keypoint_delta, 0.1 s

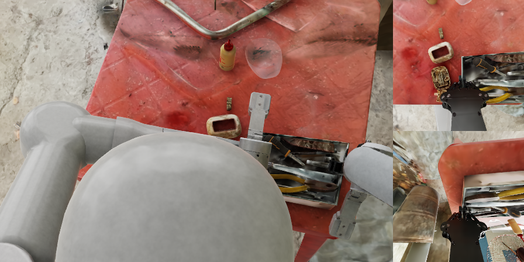R 336 1054 371, 10 94 32, -96 0 29, 3. L 119 1057 409, 8 91 40, 98 0 -19, 3. Camera 1108, 0 91 41, 100 0 0

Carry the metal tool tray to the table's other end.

R501503503497499504506499501 L500503503495499502503499500
